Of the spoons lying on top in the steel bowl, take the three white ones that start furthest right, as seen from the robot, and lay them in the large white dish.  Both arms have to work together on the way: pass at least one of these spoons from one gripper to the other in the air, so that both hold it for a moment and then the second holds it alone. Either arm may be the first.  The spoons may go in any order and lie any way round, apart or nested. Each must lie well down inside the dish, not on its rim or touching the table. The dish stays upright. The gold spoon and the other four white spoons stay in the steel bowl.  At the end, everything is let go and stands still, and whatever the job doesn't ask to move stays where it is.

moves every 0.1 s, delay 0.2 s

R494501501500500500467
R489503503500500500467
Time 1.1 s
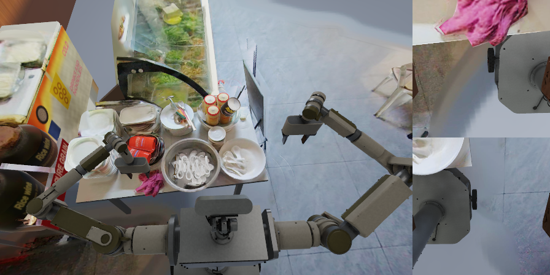C559 R601742391501600498600500503085 L408794368500600497600500502084

R475508506501500500486
R464513509
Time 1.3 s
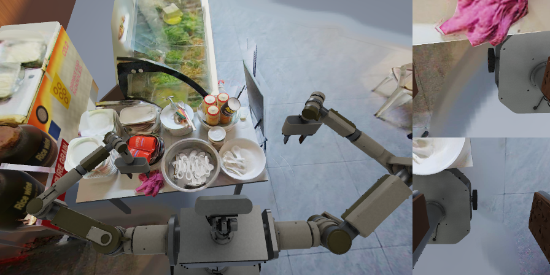C559 R599742391500600499600500503056 L408794368500600497600500502084

R454522510501499499500
R449529511502499499500
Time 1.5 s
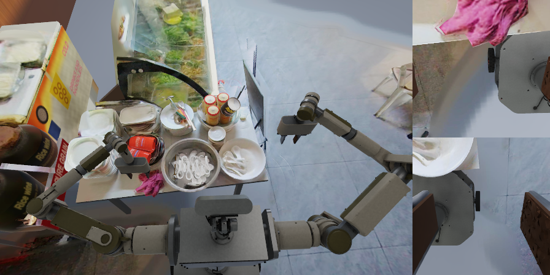C559 R591744392500600499600500503054 L408794368500600497600500502084

R448535511503499499500
R449537511503499499500
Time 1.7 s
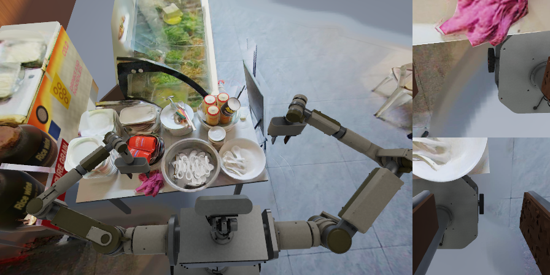C559 R580749395500600501600500503053 L408794368500600497600500502084

R451539510503499499500
R451540510503499500500
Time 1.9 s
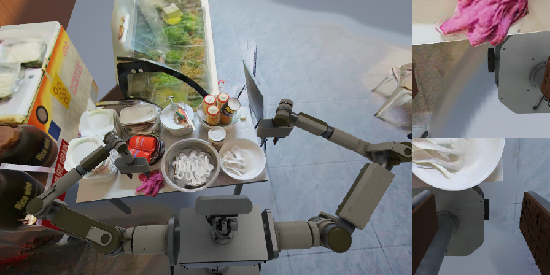C559 R570757397500600504600500504053 L408794368500600497600500502084

R452542509503498500500
R452543509503498500500
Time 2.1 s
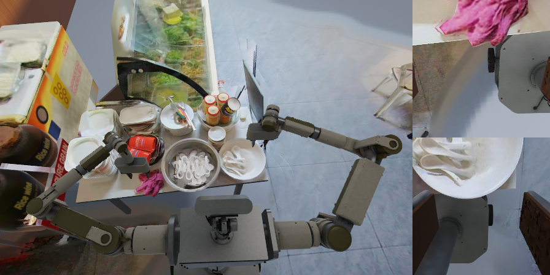C559 R559764399500600507600500504053 L408794368500600497600500502084

R452543509503499500500
R453543508503499499500
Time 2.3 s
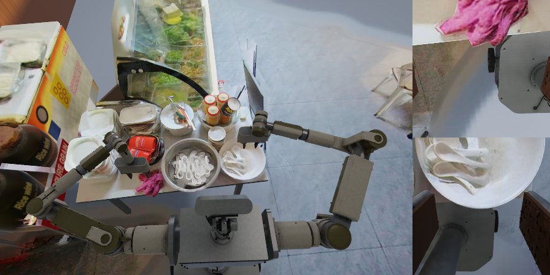C559 R549773401499600510600500506053 L408794368500600497600500502084

R453544508503499499500
R452544508503499500500
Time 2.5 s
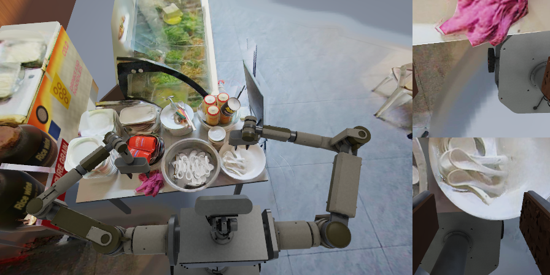C559 R539781403500599513600500506053 L408794368500600497600500502084

R452544507503499500500
R452544507503499500500
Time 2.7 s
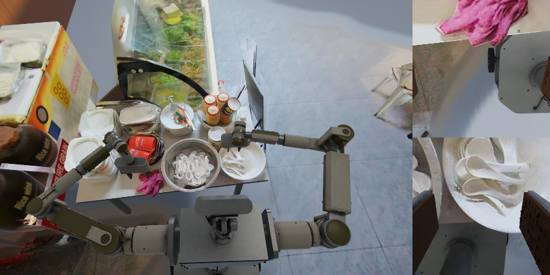C559 R529789405499599515600500506053 L408794368500600497600500502084

R451544507502499500500
R451543506502499500500
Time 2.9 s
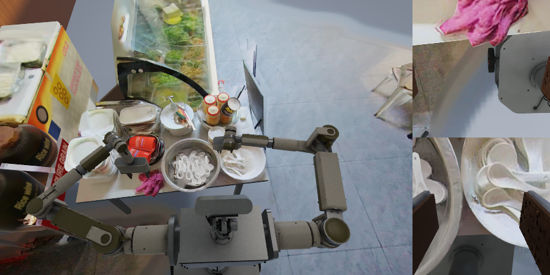C559 R520798407499598518600500507053 L408794368500600497600500502084

R456537505
R461531504
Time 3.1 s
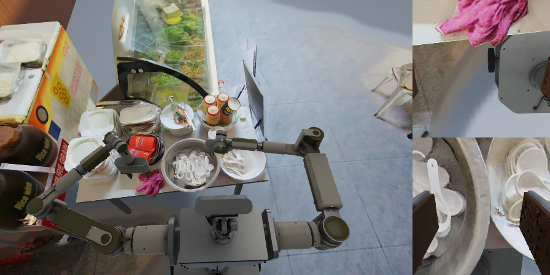C559 R509806410499598520600500507053 L408794368500600497600500502084

R473520503
R483512500
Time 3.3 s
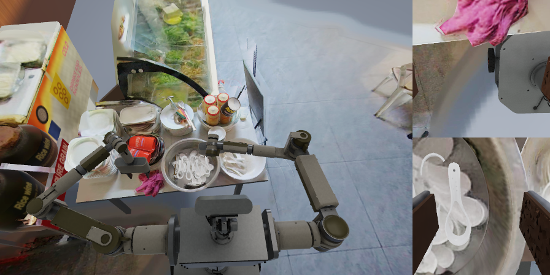C559 R500813411498598520600500508053 L408794368500600497600500502084

R492506499
R497503499
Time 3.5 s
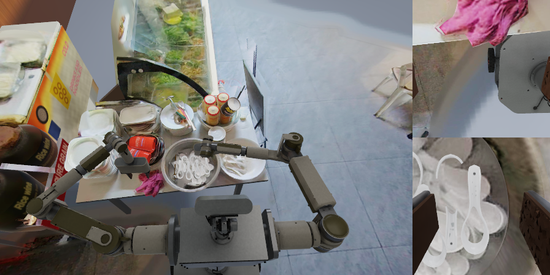C559 R498815411499598520600500507053 L408794368500600497600500502084

hold
hold
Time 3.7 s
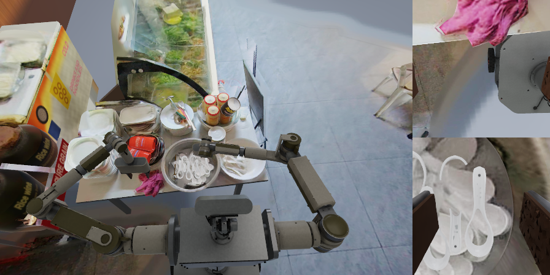C559 R497815411499598520600500508053 L408794368500600497600500502084

R500502499
R501502499
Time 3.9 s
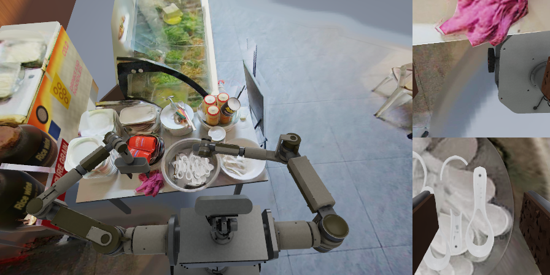C559 R497815411499598520600500508053 L408794368500600497600500502084

hold
hold
hold
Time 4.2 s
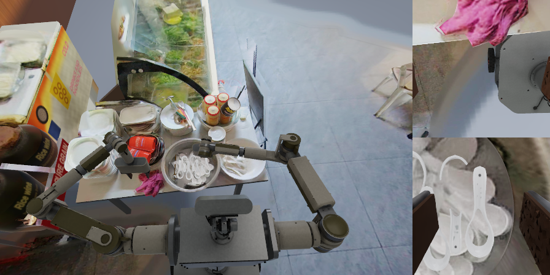C559 R497815411499598520600500508053 L408794368500600497600500502084

R500505504500500500474
R499509508500500500474
R499521512500500500489
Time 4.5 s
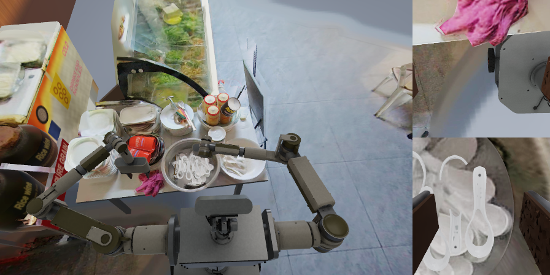C559 R497816411499598520600500508038 L408794368500600497600500502084

R499530514
R500531508
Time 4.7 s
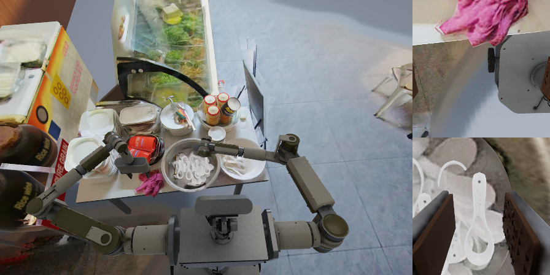C559 R497820414499598520600500508029 L408794368500600497600500502084

R499527503
R499521500
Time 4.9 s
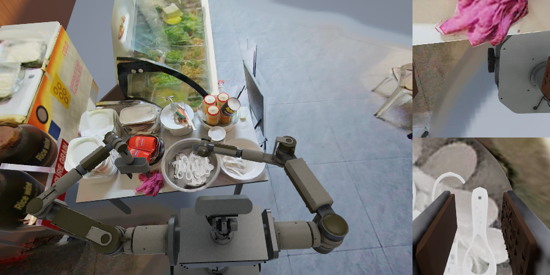C559 R496826417499598520600500508028 L408794368500600497600500502084

R500515500
R500511500
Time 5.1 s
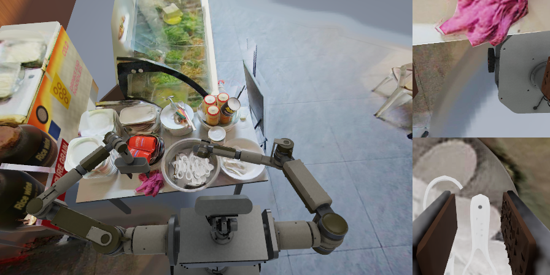C559 R496831417499598520600500508028 L408794368500600497600500502084

R501508499
R500504499500501500473
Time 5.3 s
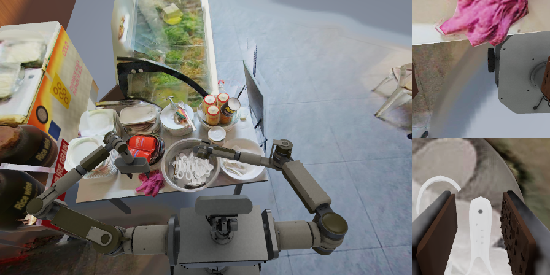C559 R496833417499598520600500507028 L408794368500600497600500502084

R500501500500501500473
R500500500500500500487
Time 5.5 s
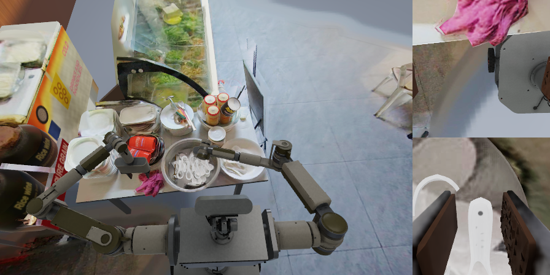C559 R496834417499598520600500507015 L408794368500600497600500502084

R500500500500500500487
R500500500500500500487
